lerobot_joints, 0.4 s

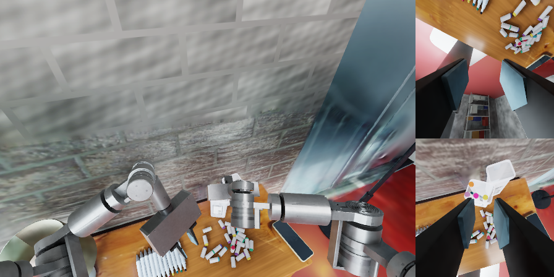R joints 149 -101 0 72 30 -82 -98, 480 -69 251, 50 4 -87, 8 -100 0, 23. L joints -116 -102 147 -95 -42 105 -124, 296 60 261, -27 -33 -90, 77 -64 0, 40. Torso joints 148. Base. Camera 71 0 879, 75 0 -66, 0 -100 0
{"right_j1.pos": 149.2, "right_j2.pos": -100.6, "right_j3.pos": 0.2, "right_j4.pos": 72.4, "right_j5.pos": 29.6, "right_j6.pos": -81.9, "right_j7.pos": -97.7, "right_grip.pos": 28, "left_j1.pos": -116.4, "left_j2.pos": -102.1, "left_j3.pos": 147.3, "left_j4.pos": -94.5, "left_j5.pos": -41.5, "left_j6.pos": 104.8, "left_j7.pos": -124.2, "left_grip.pos": 48, "t1.pos": 148.0, "forward.pos": 0.0, "left.pos": 0.0, "turn_left.pos": 0.0}

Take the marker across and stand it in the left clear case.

{"right_j1.pos": 149.2, "right_j2.pos": -100.6, "right_j3.pos": 0.3, "right_j4.pos": 73.1, "right_j5.pos": 29.5, "right_j6.pos": -82.5, "right_j7.pos": -97.5, "right_grip.pos": 27, "left_j1.pos": -116.4, "left_j2.pos": -102.1, "left_j3.pos": 147.3, "left_j4.pos": -94.5, "left_j5.pos": -41.5, "left_j6.pos": 104.8, "left_j7.pos": -124.2, "left_grip.pos": 49, "t1.pos": 148.0, "forward.pos": 0.0, "left.pos": 0.0, "turn_left.pos": 0.0}
